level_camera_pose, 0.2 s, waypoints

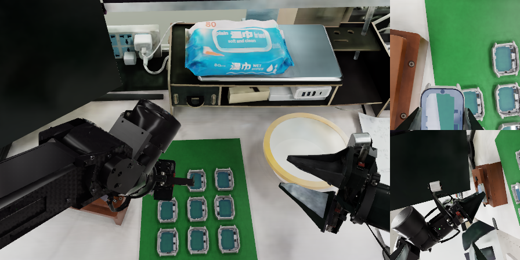R 137 420 231, -89 10 45, 0 97 -23, 50. L -85 512 269, 2 91 41, 99 2 -10, 36. Camera 604, 0 80 60, 100 0 0
R534605308411510545500597477050 L479628317502591541599502490036

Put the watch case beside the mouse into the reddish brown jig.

R533605308411510545500597477051 L472627319504591541599502486026
